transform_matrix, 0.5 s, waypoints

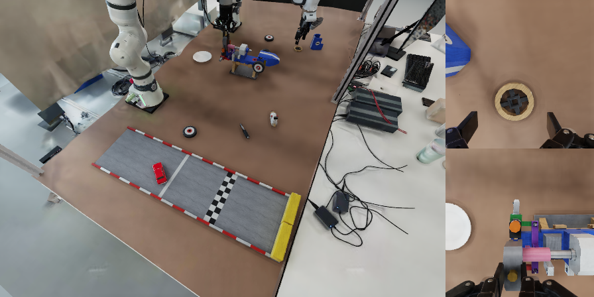R 233 -2 224, 0 0 -100, 99 10 0, 24. L 613 447 59, 1 1 -100, -26 -96 -1, 87. Camera 846 -1128 869, -28 48 -83, 87 49 -2
right matrix: -0.104 0.995 0.002 0.233 0.995 0.104 0.003 -0.002 0.003 0.002 -1.000 0.224; gripper: 0.024
left matrix: 0.965 -0.263 0.005 0.613 -0.263 -0.965 0.006 0.447 0.004 -0.007 -1.000 0.059; gripper: 0.087

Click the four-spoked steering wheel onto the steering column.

right matrix: -0.093 0.995 -0.023 0.232 0.996 0.093 0.014 -0.001 0.017 -0.021 -1.000 0.209; gripper: 0.000
left matrix: 0.964 -0.265 0.004 0.613 -0.265 -0.964 0.004 0.447 0.003 -0.005 -1.000 0.059; gripper: 0.088
